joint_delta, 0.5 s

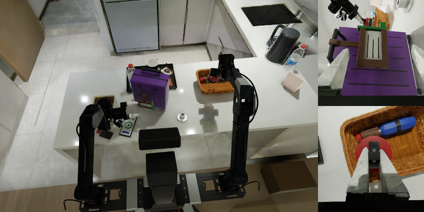R joints -5 134 -115 24 -3 10, 592 -389 194, 70 -11 -71, -24 -97 -9, 14. L joints -9 145 -57 -81 -76 91, 420 107 133, 10 -99 -2, -15 1 -99, 95. Camera -155 9 1018, 55 -3 -83, -9 -100 -2

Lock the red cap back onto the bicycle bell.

R496549662283487509486 L525524417521473538501
